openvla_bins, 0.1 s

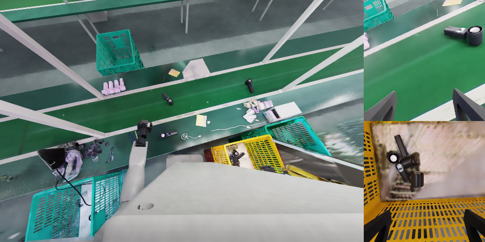R 613 395 756, 21 30 93, 17 93 -34, 79. L -291 -2 840, -3 -75 66, 96 17 24, 61. Base. Camera 991, 1 -33 -94

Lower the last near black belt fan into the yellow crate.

127 128 129 128 127 128 226 128 128 128 128 128 128 177 128 128 128
